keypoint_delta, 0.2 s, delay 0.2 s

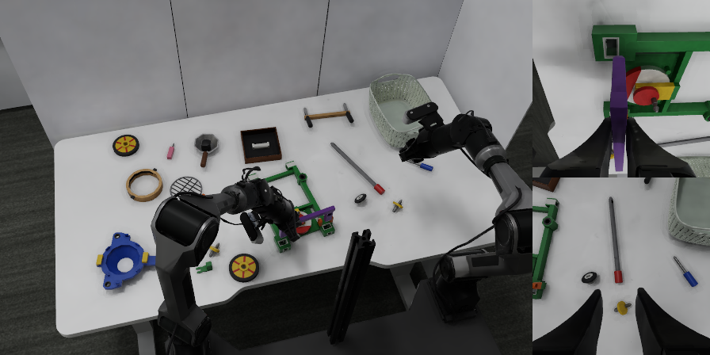R 339 1016 809, -31 84 44, 86 5 51, 27. L 69 1138 687, 45 87 21, -38 -3 92, 10. Camera 1231, 0 81 58, 100 0 0

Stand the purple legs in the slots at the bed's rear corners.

R500500500496499498504500502 L500501499503502488496501506
